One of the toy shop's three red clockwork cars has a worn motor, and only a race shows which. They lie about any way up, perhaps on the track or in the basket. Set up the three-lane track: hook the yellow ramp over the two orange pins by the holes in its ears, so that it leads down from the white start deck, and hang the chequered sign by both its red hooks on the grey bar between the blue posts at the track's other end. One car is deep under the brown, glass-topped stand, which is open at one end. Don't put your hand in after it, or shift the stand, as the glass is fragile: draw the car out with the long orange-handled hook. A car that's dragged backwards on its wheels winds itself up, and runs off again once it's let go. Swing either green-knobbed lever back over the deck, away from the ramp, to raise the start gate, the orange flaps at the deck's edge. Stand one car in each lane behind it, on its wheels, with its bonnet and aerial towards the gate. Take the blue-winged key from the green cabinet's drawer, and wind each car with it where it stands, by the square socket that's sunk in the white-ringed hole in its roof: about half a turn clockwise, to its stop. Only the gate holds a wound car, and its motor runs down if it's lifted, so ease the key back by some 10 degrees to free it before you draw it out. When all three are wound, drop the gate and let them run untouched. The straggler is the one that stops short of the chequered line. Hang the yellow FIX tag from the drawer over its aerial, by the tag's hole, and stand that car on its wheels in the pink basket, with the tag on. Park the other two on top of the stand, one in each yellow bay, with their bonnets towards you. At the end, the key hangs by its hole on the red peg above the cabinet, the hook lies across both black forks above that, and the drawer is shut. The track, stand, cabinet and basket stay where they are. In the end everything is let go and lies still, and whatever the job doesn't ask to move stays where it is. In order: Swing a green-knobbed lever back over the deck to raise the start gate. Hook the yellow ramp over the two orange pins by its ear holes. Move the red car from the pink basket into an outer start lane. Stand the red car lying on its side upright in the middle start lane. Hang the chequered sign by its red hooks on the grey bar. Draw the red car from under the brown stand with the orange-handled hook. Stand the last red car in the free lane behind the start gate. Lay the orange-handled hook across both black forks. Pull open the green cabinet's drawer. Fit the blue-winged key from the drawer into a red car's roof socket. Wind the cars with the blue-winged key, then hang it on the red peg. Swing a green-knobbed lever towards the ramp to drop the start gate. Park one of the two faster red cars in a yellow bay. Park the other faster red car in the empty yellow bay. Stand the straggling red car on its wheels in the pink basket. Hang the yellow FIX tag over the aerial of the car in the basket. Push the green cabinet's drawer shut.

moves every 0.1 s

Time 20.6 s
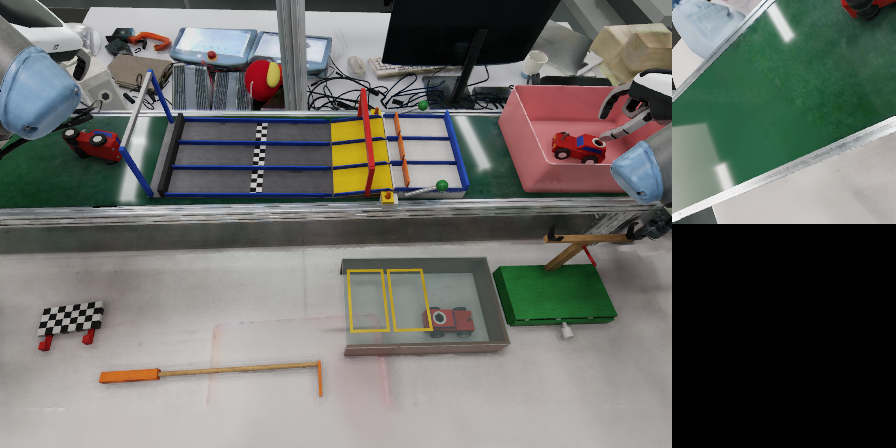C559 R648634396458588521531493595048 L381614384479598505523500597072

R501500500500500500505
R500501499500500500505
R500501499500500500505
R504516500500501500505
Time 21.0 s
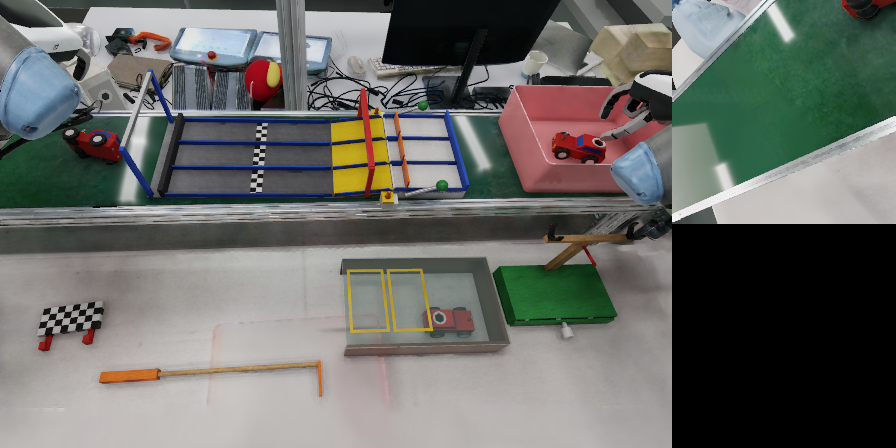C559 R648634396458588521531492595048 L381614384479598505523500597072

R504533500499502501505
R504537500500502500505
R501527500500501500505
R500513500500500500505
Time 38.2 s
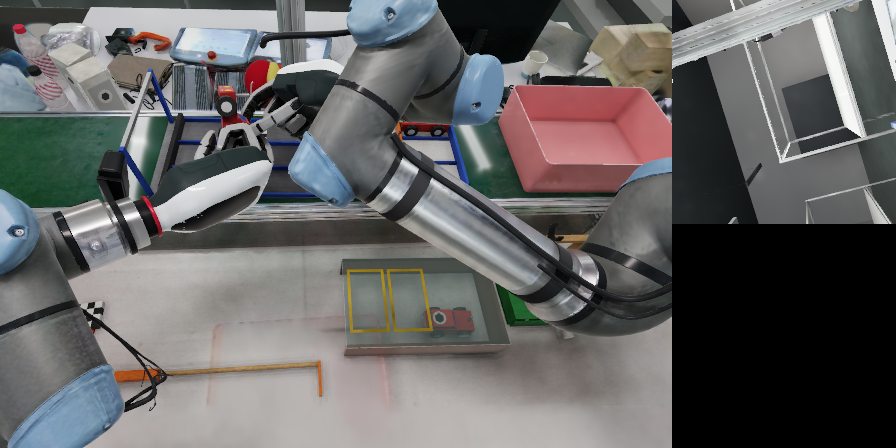C559 R465613364409518462472542586037 L462614356482524596598511515062

L507492464500500500505
L508489454500500500505
L506492466500500500505
L502497487500500500505
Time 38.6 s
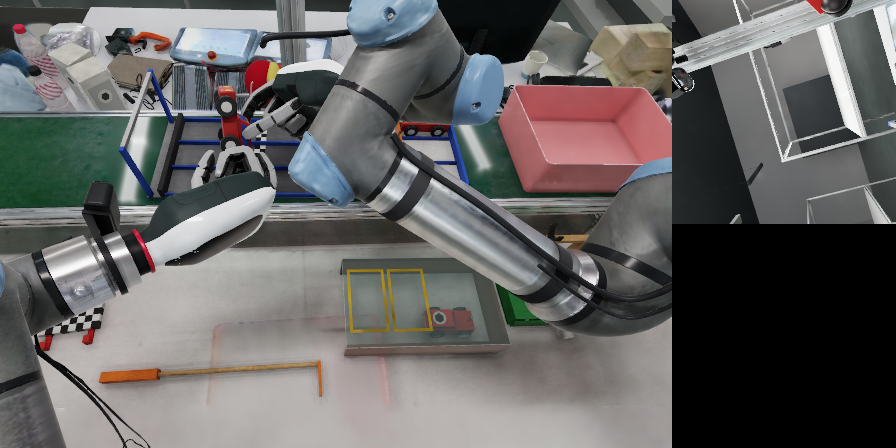C559 R465613364409518462472542586038 L464610344483524596598511515062

L499501501500500501505
L499501501500500500505
L499501501500500501505
L499500501500500500505
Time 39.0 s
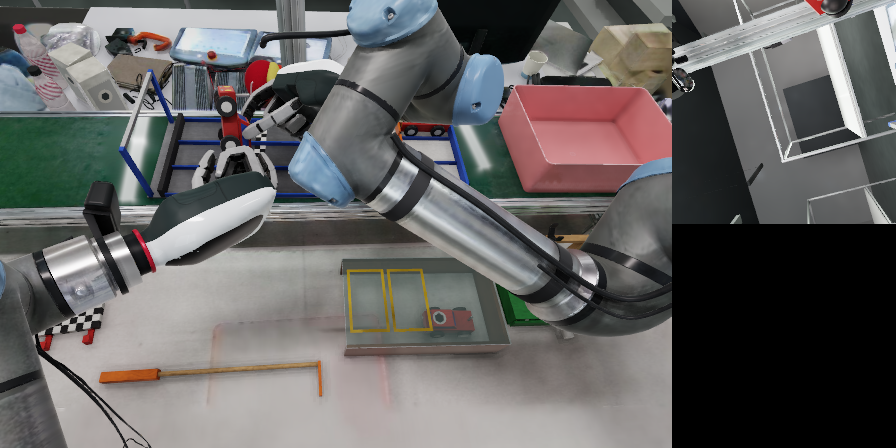C559 R465613364409518462472542586038 L464610344483524596598511515062

L499501500500500501505
L499500500500500500505
L499500500500500500505
R524494507504499488490 L480517490494499499495
R548488513509498476490 L461534479488497498495
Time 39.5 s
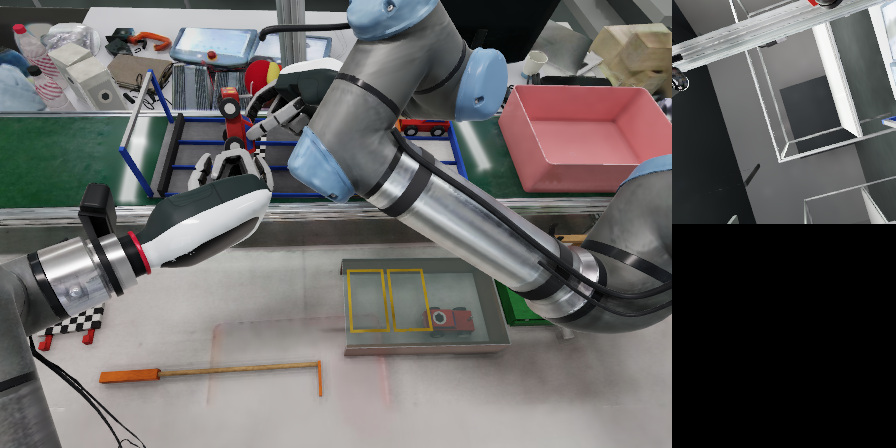C559 R470612365412527462475542587038 L460614342482527594598511515062

R565482519513497468490 L446547472483496497495
R564482519513496468490 L447548471483497497495
R564484520513496468490 L448548471483497498495
R564485520513497469490 L447546472484497498500
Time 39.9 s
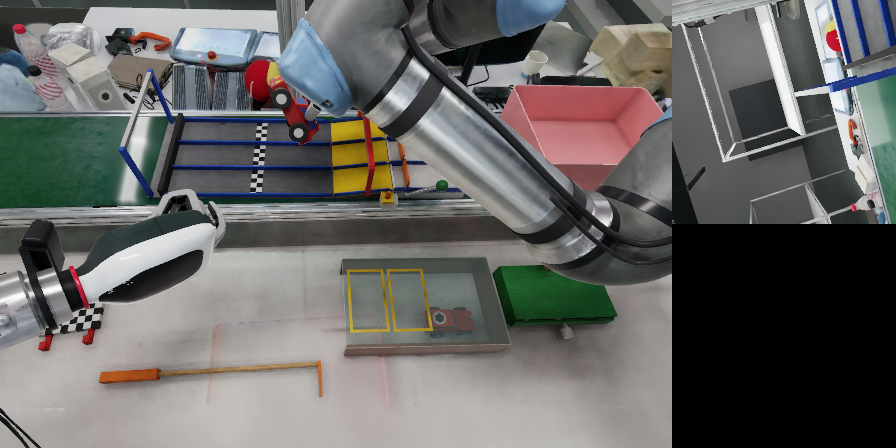C559 R493607372433566466487535593038 L441631331479548585598512517057

R564492519513497469490 L447546472484497498496
R564497519513497469490 L446546472484497497500
R563505519512497469490 L447546472483497497500
R562509519512497470490 L447546472483496497500
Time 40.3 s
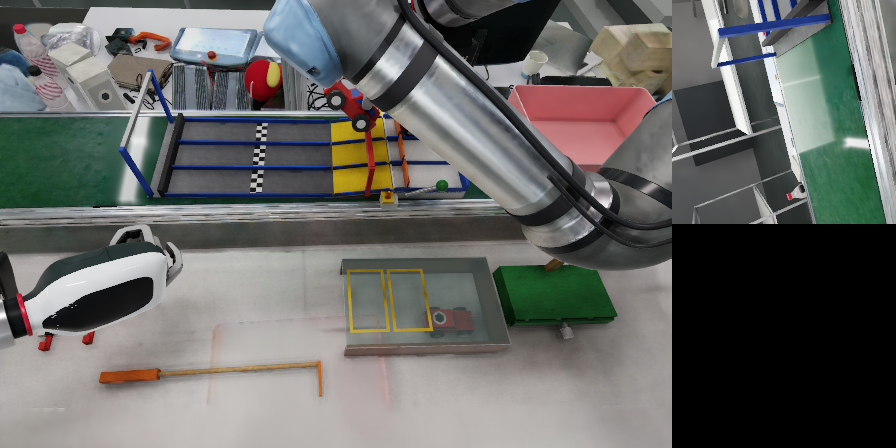C559 R517607379466591477495523597038 L421648321478565573598512519051

R560519517512497470490 L447546472483497498493
R559524516512497470490 L447546472484497498493
R560529516512497470490 L446547472484497498496
R560530516511497471490 L446547472483496497500
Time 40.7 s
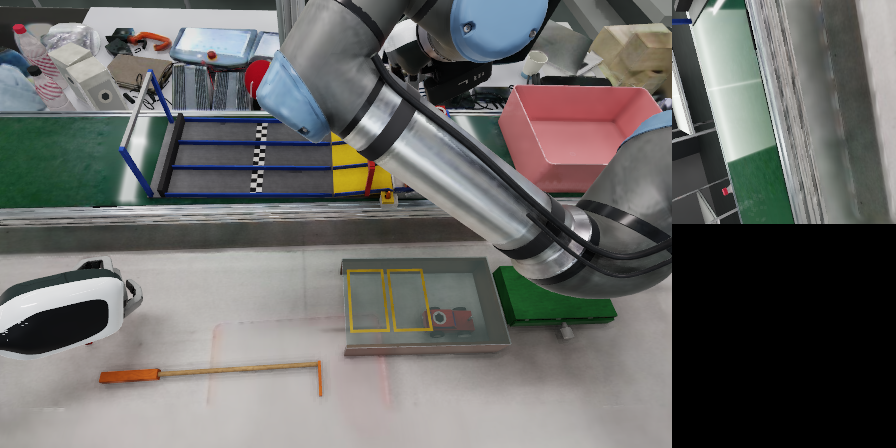C559 R539616385504600491497509600038 L402665311478580556597513520038

R557532516511497472490 L447547472483496497496
R554532515510497474490 L446547472483497498500
R536537510507498482490 L446547471484497498496
R522542506504499490490 L446546472484497498500
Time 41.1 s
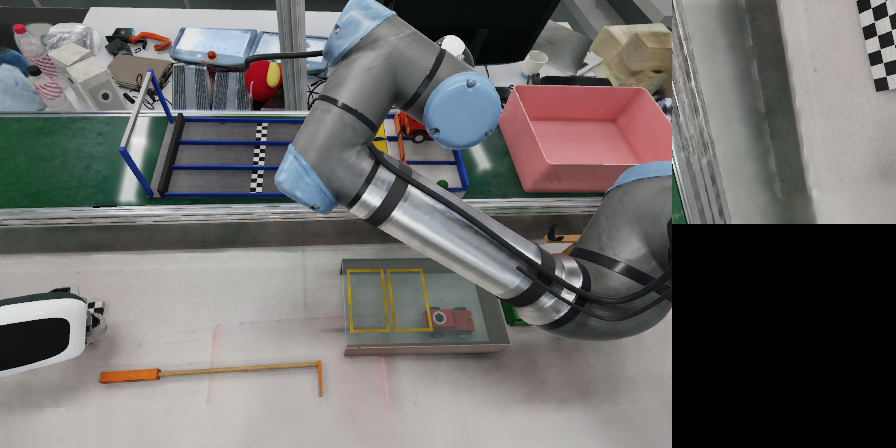C559 R555628389532595503495499600038 L382682300479590537597514521028

R507530502501500497490 L466529482490498498500
R505513501 L485512493495499499500
hold
hold
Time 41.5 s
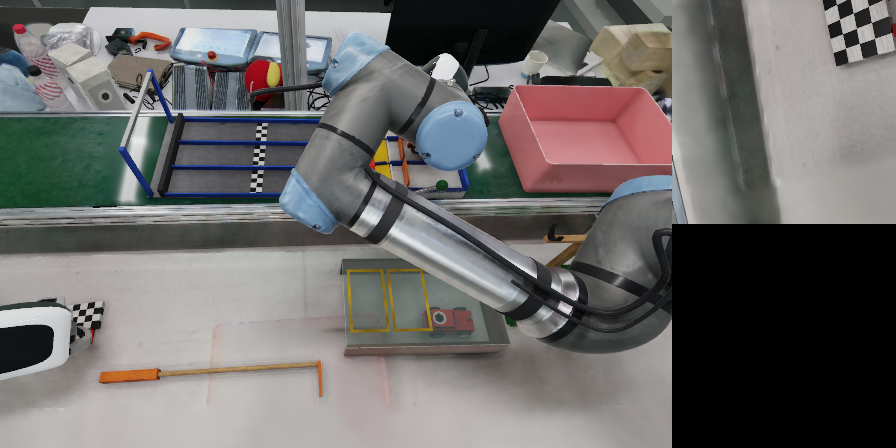C559 R557634390534594503495499600038 L376687297480593531597514522027

hold
hold
R501507501
R501516500
R500518500
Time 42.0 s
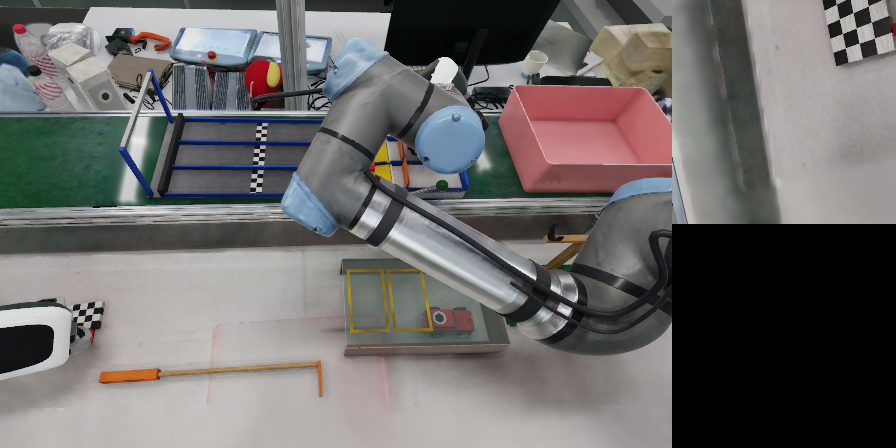C559 R557637390534594503495499600038 L376688297479593531597514522027

R499514499
R500507500
R500504499
R500502499
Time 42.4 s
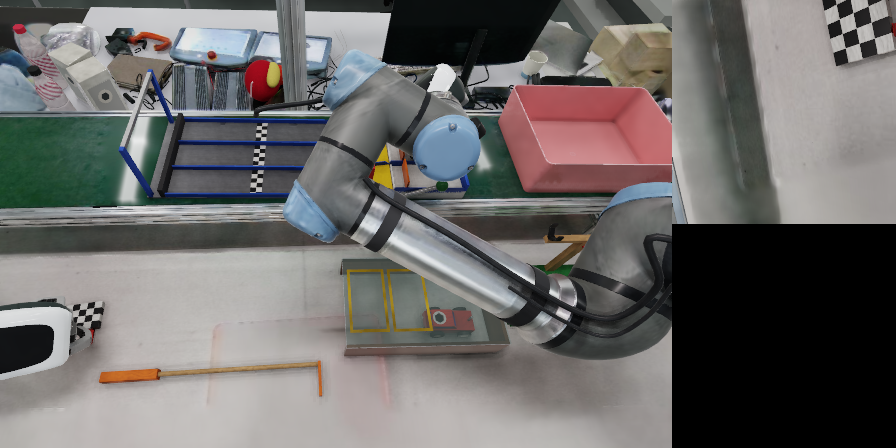C559 R557639390534594503495499600038 L376688297479593531597514522027

R499501499
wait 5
R500501500500500500520
R500501500500500500520
R500500500500500500518
R499500500500500500506
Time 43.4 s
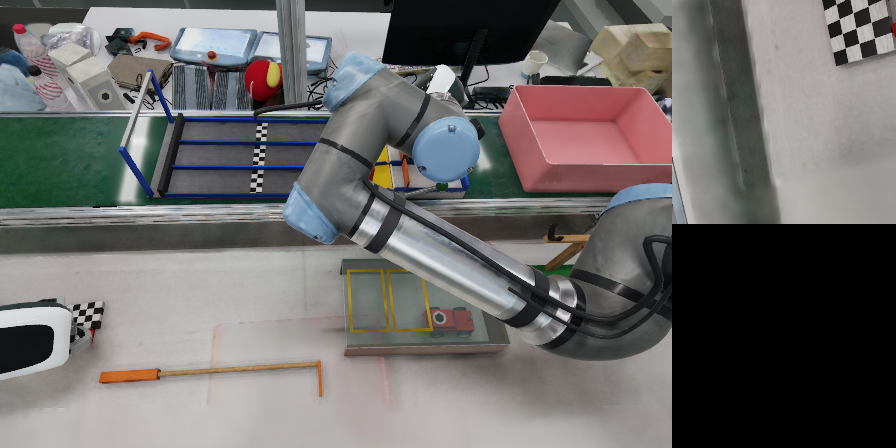C559 R557639390534594503495499600039 L376688297479593531597514522027

R500500500500500500505
R500500500500500500505
R500500500500500500505
R500500500500500500505
R500500500500500500505
R500500500500500500505
R500488500500500500505 L500519500
R500475500500500500505 L500537500
R497459496499497500505 L501532500
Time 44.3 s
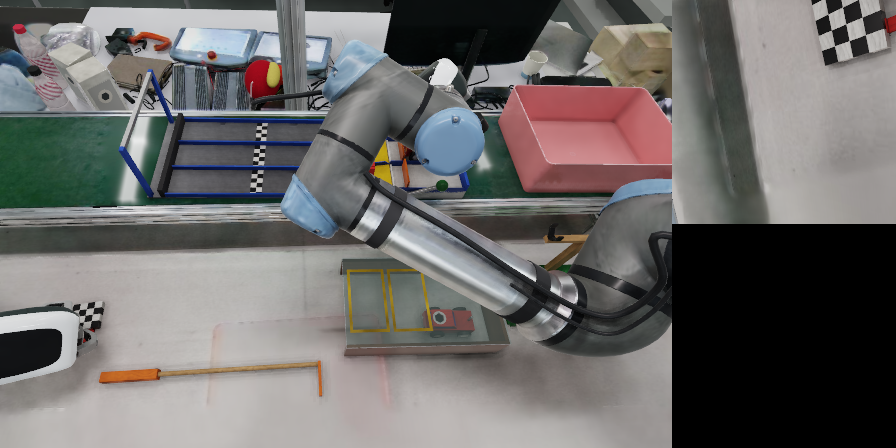C559 R557634389534594503495499600039 L376695297479593530597514522027

R495452493498495501505 L502512500
R485459474494483504505
R477469459489474507505
R471479446486466508505
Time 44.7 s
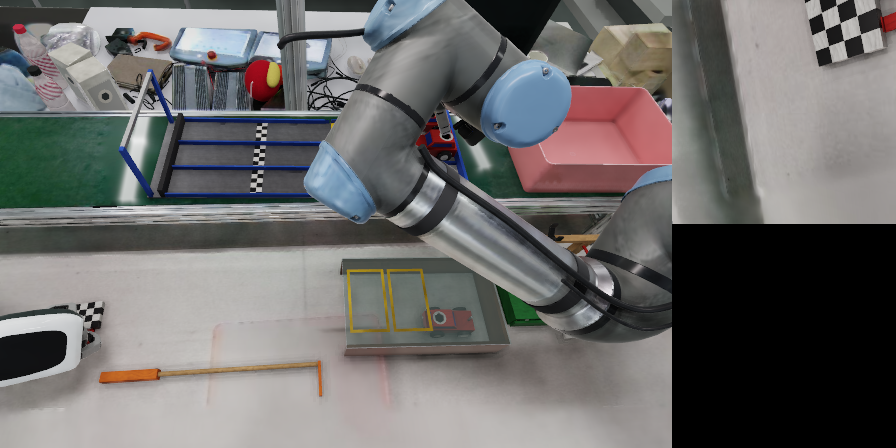C559 R550621378527596501471507595039 L376697297479593530597514522027

R472482446486467508505
R472493446487467508506
R473501448487468508506
R474515451487469507513
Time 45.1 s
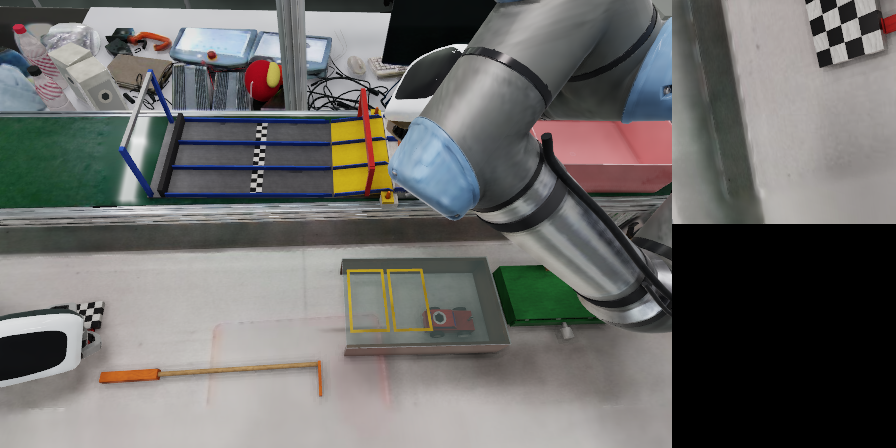C559 R539619358518598493433517572042 L376697297479593531597514522027

R475522453487470507513
R476536455488472507516
R477543456489473507513
R477550457489473506516
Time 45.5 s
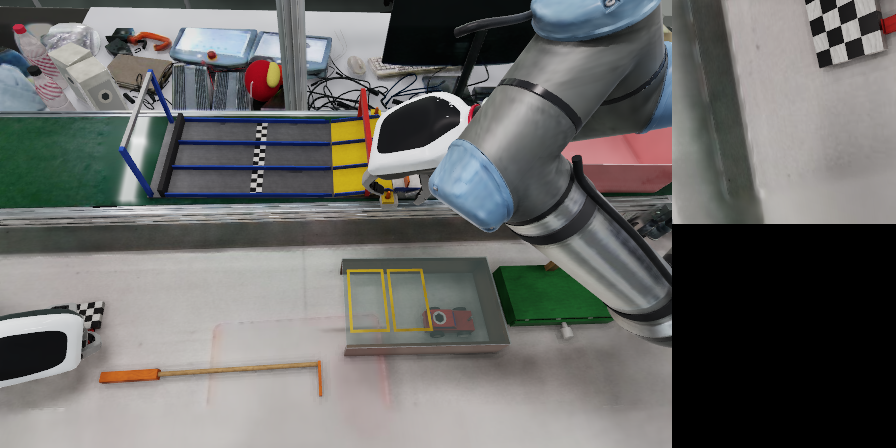C559 R530632342513598484411519540057 L376697297479593531597514522027

R477552456489473506513
R477554457488473506517
R477554456488474506514
R486534473492484504508
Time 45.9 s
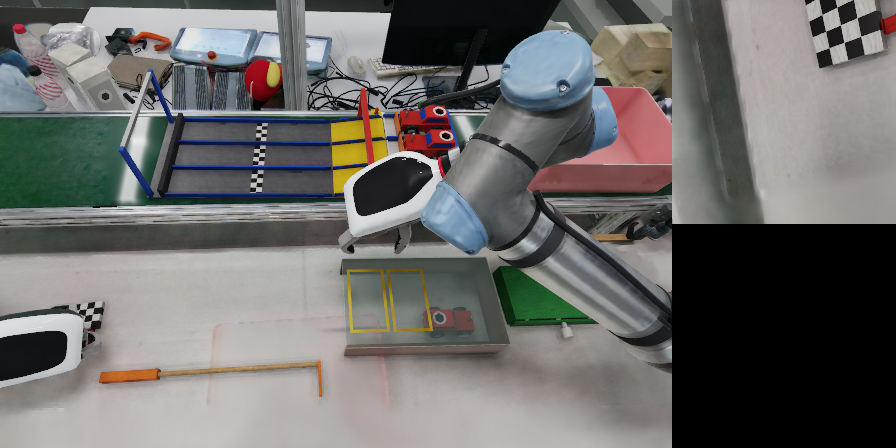C559 R521651326513596475401515506071 L376697297479593531597514522027

R495514488497494502505
R501500500500500500505
hold
hold
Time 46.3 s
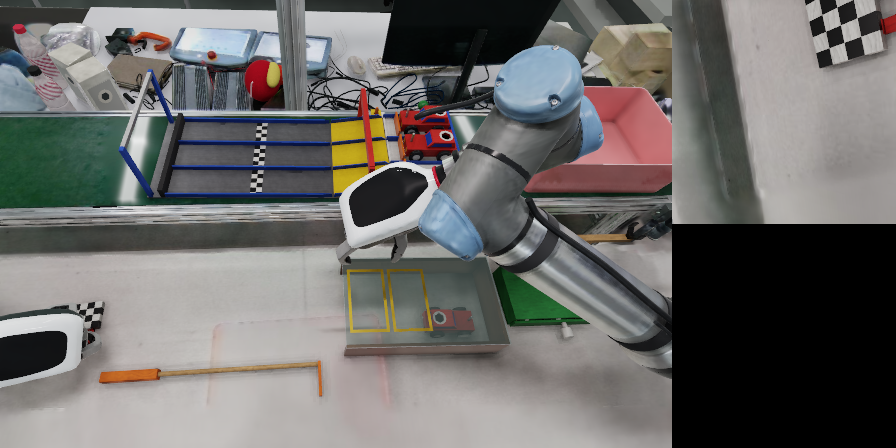C559 R521652325513596474401514503072 L376697297479593531597514522027

hold
hold
L500512500
L501523500
L500526500
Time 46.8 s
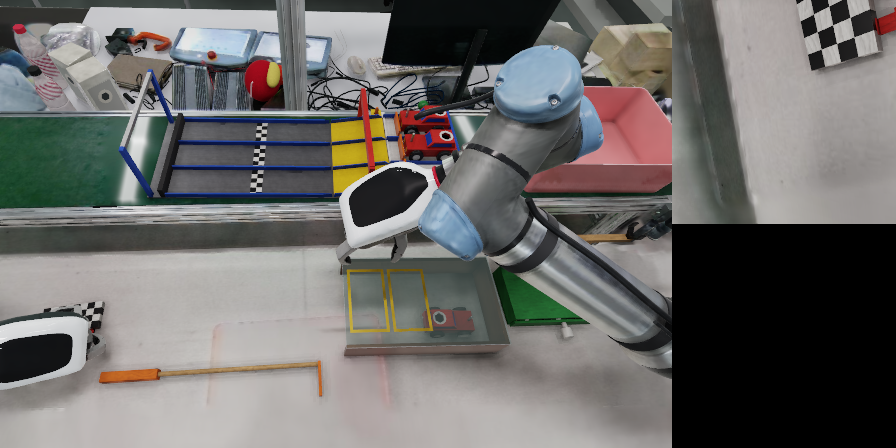C559 R521652325513596473401514503072 L377702297480593531597514521026

L500519500
L499510500
L499504500
hold
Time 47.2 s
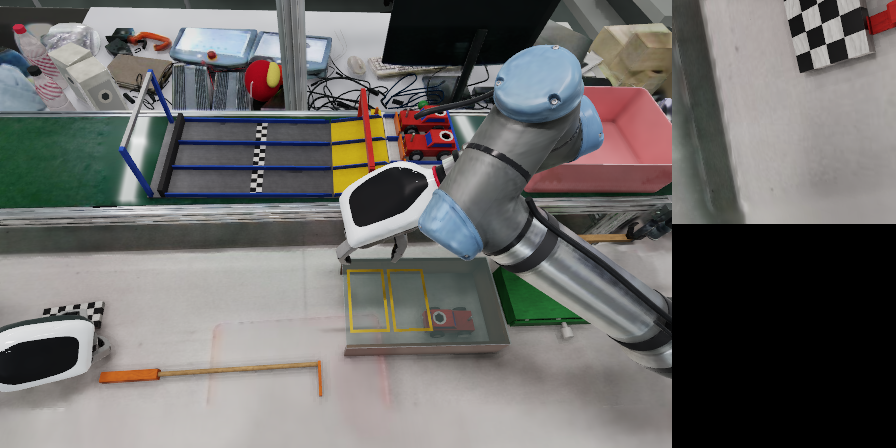C559 R521652325513596474401514503072 L377705297480593531597514521026

hold
L499501500500500501489
L499501500500500501489
hold
hold
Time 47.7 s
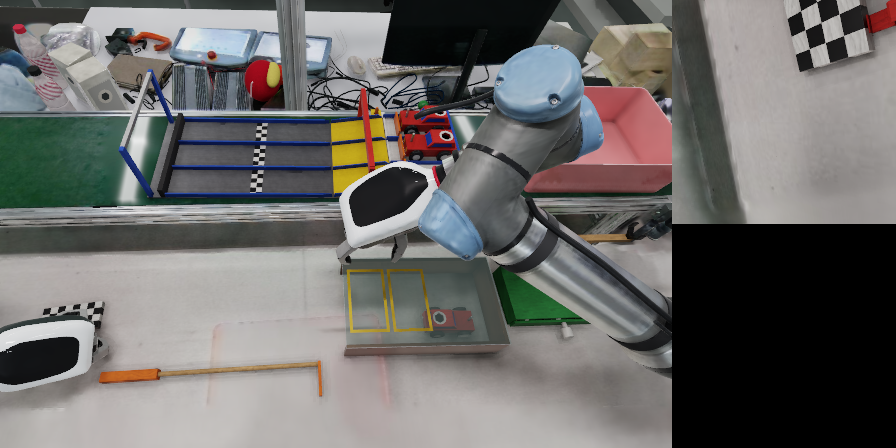C559 R521652325513596474401514503072 L376705297479593531597515521013

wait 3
L500501500
L500503500
L500503500500500500489
L500502500500500500489
L500501500500500500495
L499501500500500500495
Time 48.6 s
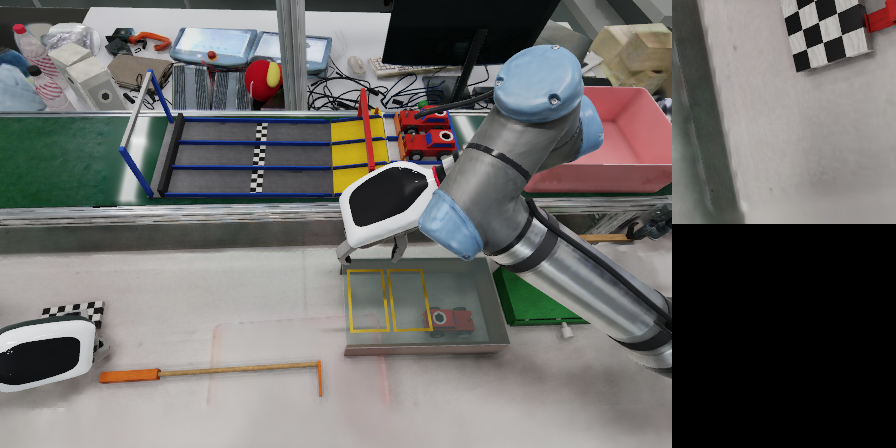C559 R521652325513596474401514503072 L377706297479593531597515522012

L499501500500500500495
L499501500
L499500500
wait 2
L499484500
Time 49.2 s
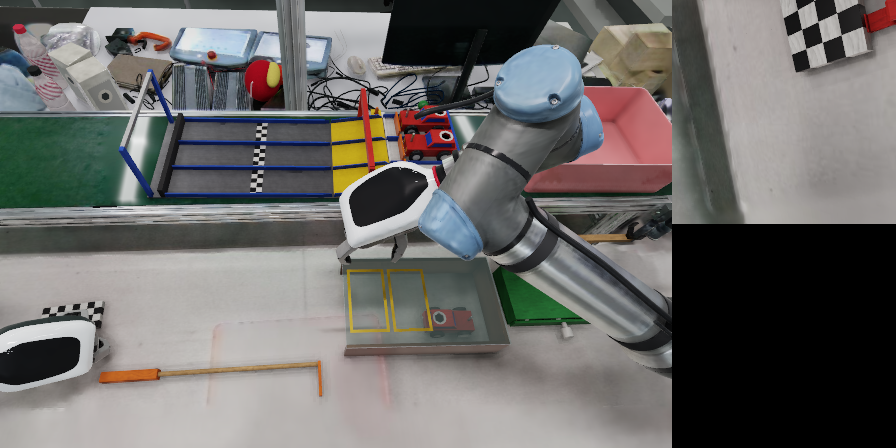C559 R521652325513596474401514503072 L376706297479593531597515521012

L499468501
L503449507499498498495
L505445513498495496495
L509436522496492494495
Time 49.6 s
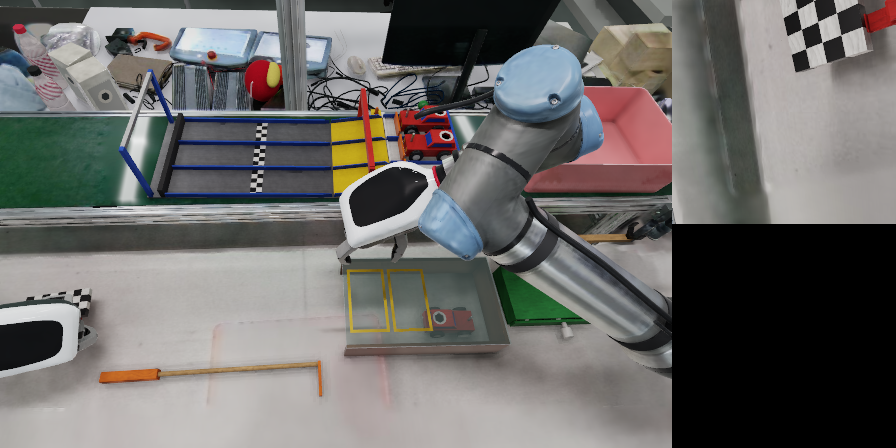C559 R521652325513596474401514503072 L377688300480594528596513525012

L511432526495490493495
L512429530494490493495
L512429529494490492495
L512429530494490492495
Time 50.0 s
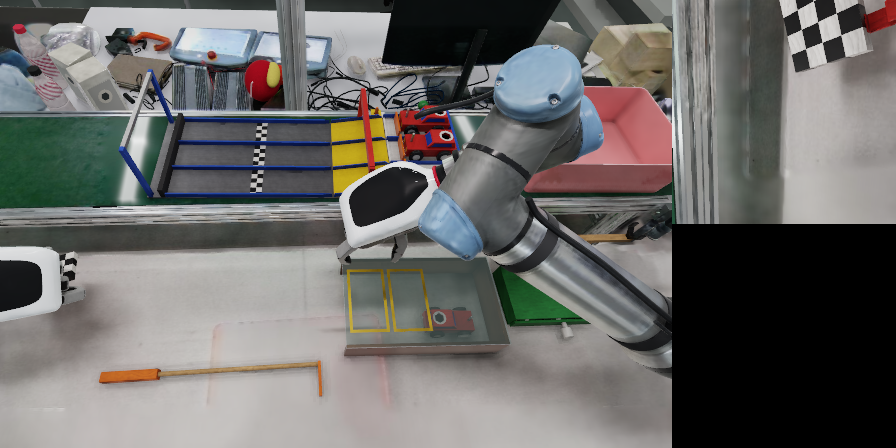C559 R521652325513596474401514503072 L381663310486597518593507537012

L512429529495489492495
L512429529495489493495
L512429529494489493495
L512428529494490493495
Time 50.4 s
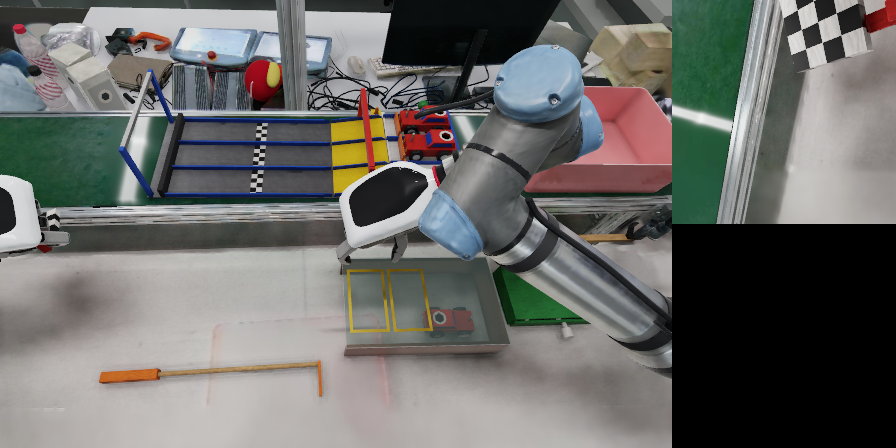C559 R521652325513596474401514503072 L385638321493599509587502549012

L512429529494490492495
L512430530494489492495
L512431531494488492495
L514433534492485493495
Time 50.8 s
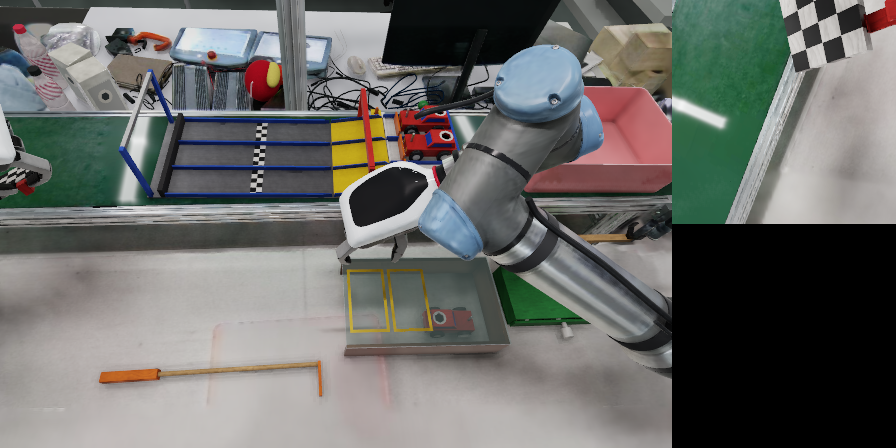C559 R521652325513596474401514503072 L389612332502600500579498562012

L516436536490482492495
L520440541487478491495
L521443543486476491495
L524447548483472491495
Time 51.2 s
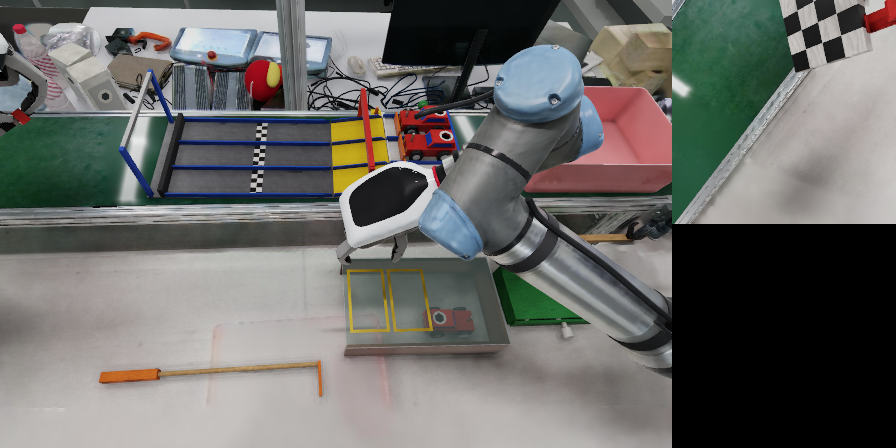C559 R521652325513596474401514503072 L396591347515598485558503582012

L526450550482470490495
L527462552482471486495
L526472551484474484495
L525491549487478479495
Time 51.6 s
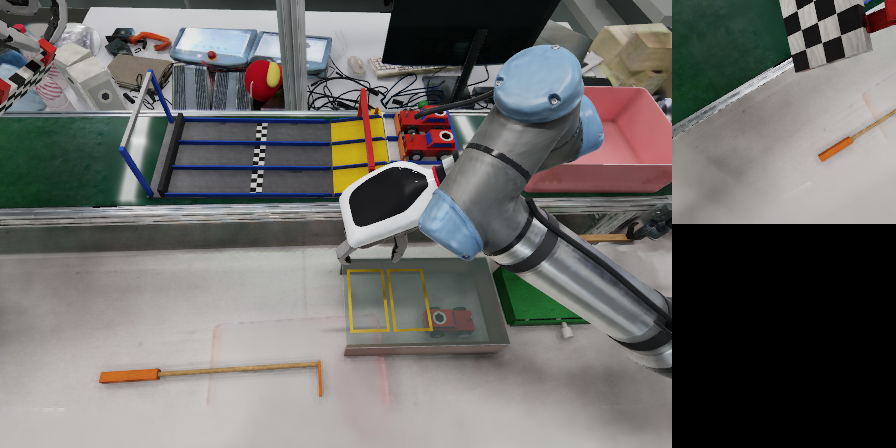C559 R521652325513596474401514503072 L405579365540588474527516595012

L525503547490481476495
L525525544495486469495
L523540543497489466495
L523553541501492462495
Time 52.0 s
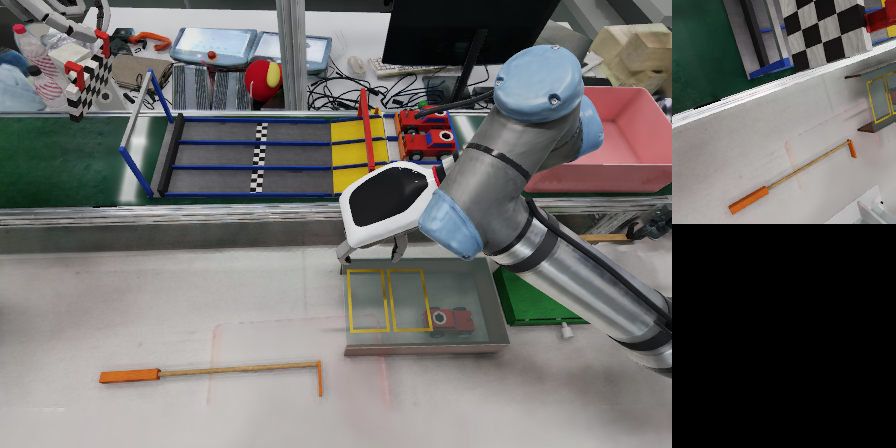C559 R521652325513596474401514503072 L414588382575563479516514598012

L522557541502493462495
L517558534503494465495
L511557530502495470495
L495554516502497483495
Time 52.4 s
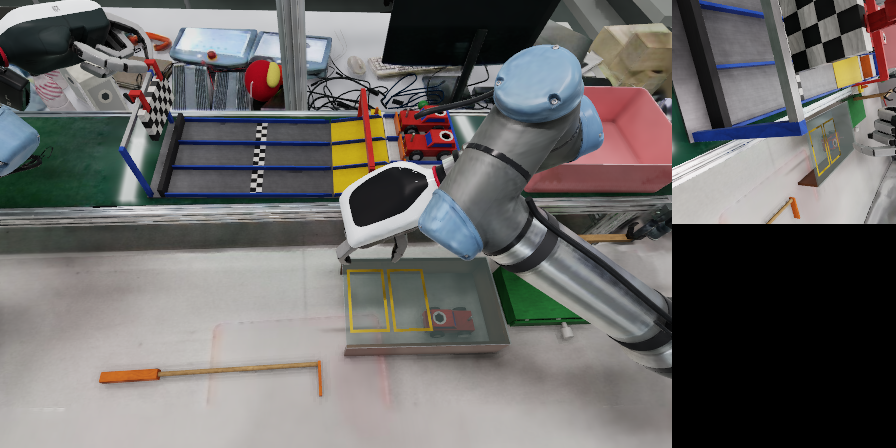C559 R521652325513596474401514503072 L419609395595527486513505599012

L483551507501499492495
L485530500
L495513500
hold
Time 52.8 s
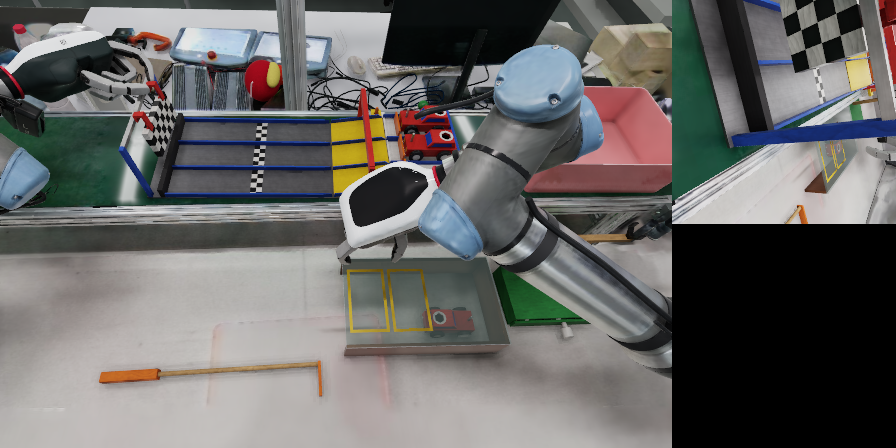C559 R521652325513596474401514503072 L415619396596524487512504599012

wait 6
L495499499500499499495
L490499499501498498495
L485499498501497498495
L485500499501498498495
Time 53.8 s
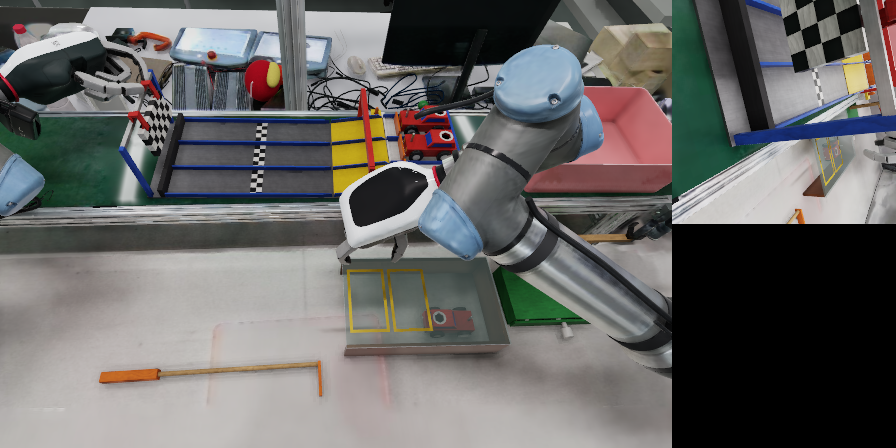C559 R521652325513596474401514503072 L412619395597522489510502599012

L486501499
L486501500
L489501501
L494501500
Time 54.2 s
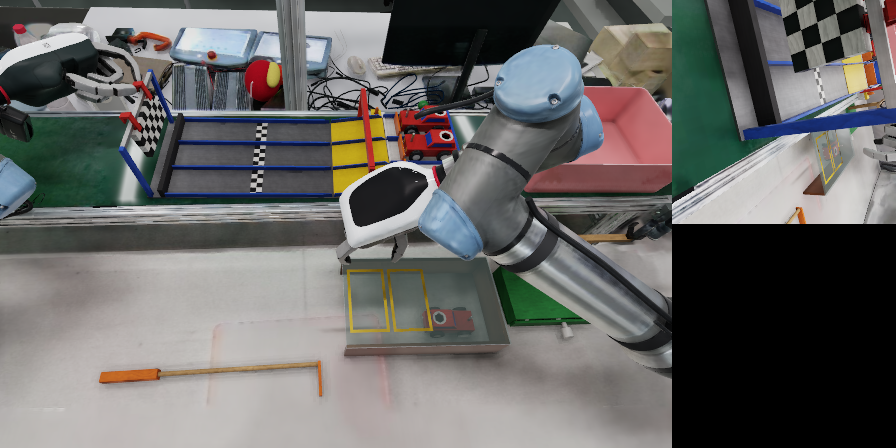C559 R521652325513596474401514503072 L409619395597521490510502599012

L497503501
L498505501
L499505501
L499504500
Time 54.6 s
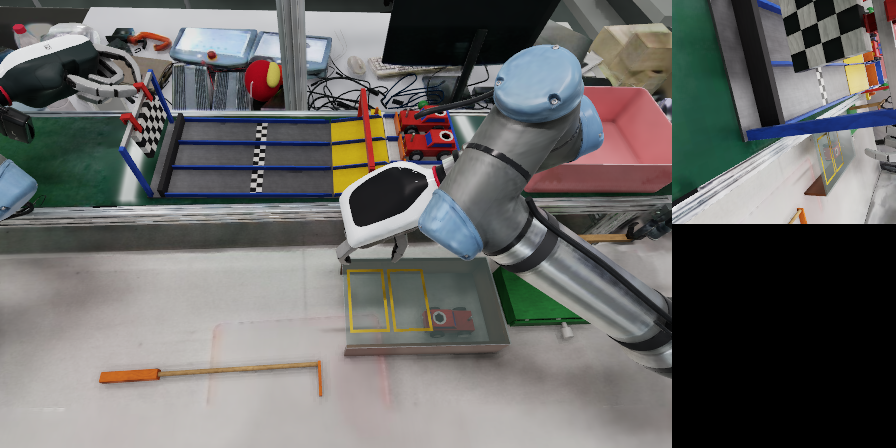C559 R521652325513596474401514503072 L409620395597521490510502599012

L498502500
L498502500
L498501500
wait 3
L499501500500500500514
L499501500500500500514
L499500500500500500509
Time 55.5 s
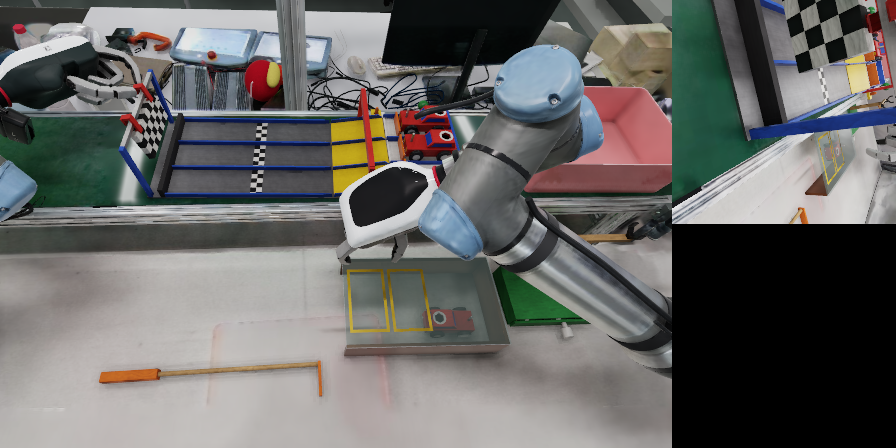C559 R521652325513596474401514503073 L409620395597521490510502599012

hold
hold
hold
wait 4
L500499500500500500511
